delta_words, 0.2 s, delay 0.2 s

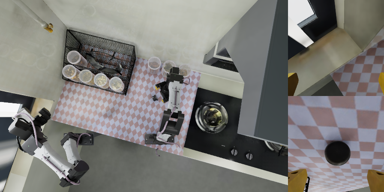R 90 1048 149, -34 92 -18, 42 -2 -91, 71. L -636 910 4, -50 71 50, 76 7 65, 94. Camera 1113, -2 99 13, 100 2 0

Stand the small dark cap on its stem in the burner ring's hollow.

R left 16 down 30 near 15 ccw 1 open 1
